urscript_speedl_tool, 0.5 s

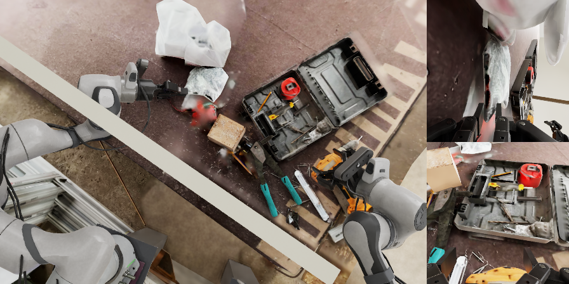R 359 1143 137, -44 74 51, 77 2 64, 88. L -108 1215 388, 92 38 8, 38 -92 3, 19. Camera 1257, 0 99 17, 100 0 0

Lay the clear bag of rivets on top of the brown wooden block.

speedl(in_tool([0.000, 0.000, 0.000, 0.00, 0.00, 0.00]), a=5) # right
rq_move(0) # right
speedl(in_tool([-0.051, 0.096, -0.014, -0.20, 0.00, 0.00]), a=5) # left
rq_move(254) # left
